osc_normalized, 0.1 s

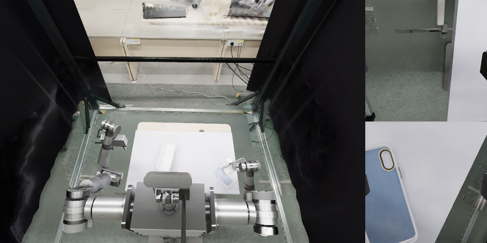R 366 -371 100, 38 0 -93, 44 -88 17, 80. L 455 409 142, -2 -1 -100, -1 -100 1, 80. Camera -152 -45 1419, 55 1 -83, 3 -100 1

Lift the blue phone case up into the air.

[-0.085, 0.020, -0.035, -0.012, 0.138, 0.080, -1.00, 0.000, 0.000, 0.000, 0.000, 0.000, 0.000, -1.00]
